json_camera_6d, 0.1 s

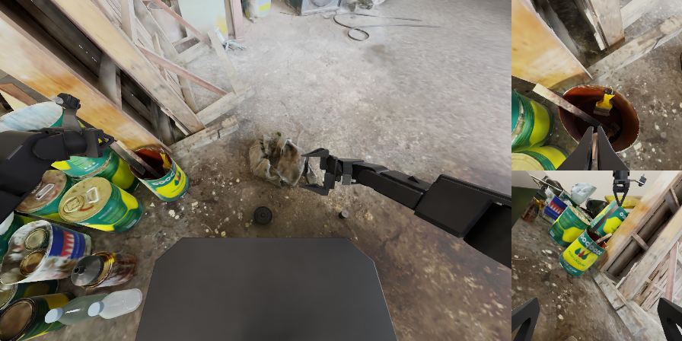R 156 2 560, -100 0 0, 0 -97 -25, 99. L -416 -88 490, 6 -26 96, 99 10 -3, 3. Base. Camera 785, 0 -50 -86
{"right": {"position": [0.156, 0.002, 0.560], "rotation": [0.003, 0.245, -0.970, 0.001, -0.970, -0.245], "gripper": 0.099}, "left": {"position": [-0.416, -0.088, 0.490], "rotation": [0.089, -0.961, -0.262, 0.994, 0.101, -0.033], "gripper": 0.003}, "base": [0.000, 0.000, 0.000]}

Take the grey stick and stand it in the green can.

{"right": {"position": [0.156, 0.003, 0.560], "rotation": [0.003, 0.245, -0.970, 0.001, -0.970, -0.245], "gripper": 0.100}, "left": {"position": [-0.433, -0.083, 0.507], "rotation": [0.094, -0.961, -0.260, 0.995, 0.102, -0.019], "gripper": 0.000}, "base": [0.000, 0.000, 0.000]}
